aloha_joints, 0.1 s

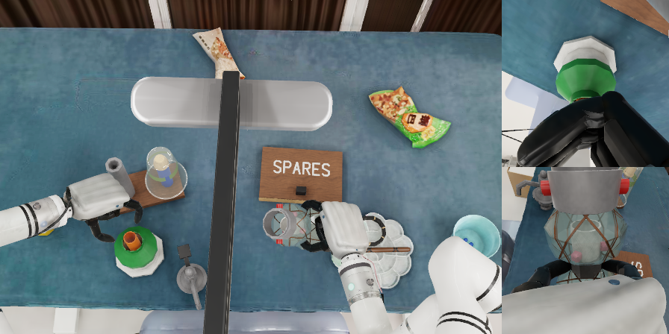R joints 55 -95 -14 -112 -42 105 -15, 371 -115 130, 21 71 -67, 96 -3 27, 38, tips 1 98 122, -13 131 148, -18 70 92, -34 75 80, -51 77 69. L joints -61 -71 33 -64 101 72 -39, 369 235 116, -38 -32 -87, 64 -77 0, 51, tips 0 91 127, 16 135 147, 20 69 88, 37 74 78, 53 77 69. Camera 7 -18 1209, 42 0 -91, 0 -100 0
[-1.070, -1.239, 0.569, -1.123, 1.762, 1.255, -0.678, 0.49, 0.000, 0.091, 0.127, 0.016, 0.135, 0.147, 0.020, 0.069, 0.088, 0.037, 0.074, 0.078, 0.053, 0.077, 0.069, 0.953, -1.653, -0.237, -1.953, -0.734, 1.836, -0.258, 0.36, 0.001, 0.098, 0.122, -0.013, 0.131, 0.148, -0.018, 0.070, 0.092, -0.034, 0.075, 0.080, -0.051, 0.077, 0.069]

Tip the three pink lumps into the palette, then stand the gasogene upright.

[-1.070, -1.239, 0.569, -1.123, 1.762, 1.255, -0.678, 0.55, 0.000, 0.091, 0.126, 0.016, 0.135, 0.147, 0.020, 0.069, 0.088, 0.037, 0.074, 0.078, 0.053, 0.077, 0.069, 0.942, -1.599, -0.310, -1.953, -0.786, 1.868, -0.285, 0.21, 0.001, 0.097, 0.123, -0.013, 0.131, 0.148, -0.018, 0.070, 0.092, -0.034, 0.075, 0.080, -0.051, 0.077, 0.069]
